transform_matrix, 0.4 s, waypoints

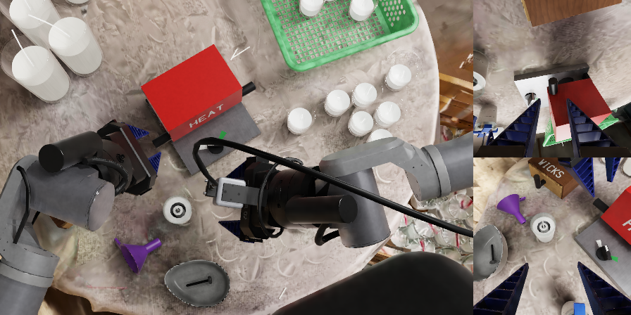R 297 1 100, 33 58 -74, 87 -49 0, 72. L 439 81 105, 27 -37 -89, 96 13 24, 39. Camera 184 30 1044, 18 -8 -98, -41 -91 0
right matrix: 0.360 0.874 0.327 0.297 0.649 -0.487 0.584 0.001 0.670 0.002 -0.743 0.100; gripper: 0.072
left matrix: -0.032 0.963 0.268 0.439 0.921 0.132 -0.366 0.081 -0.388 0.235 -0.891 0.105; gripper: 0.039

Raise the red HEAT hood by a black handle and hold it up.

right matrix: 0.297 0.885 0.359 0.303 0.571 -0.466 0.676 0.049 0.765 0.004 -0.644 0.084; gripper: 0.073
left matrix: -0.038 0.963 0.265 0.439 0.921 0.136 -0.365 0.080 -0.388 0.231 -0.892 0.099; gripper: 0.040
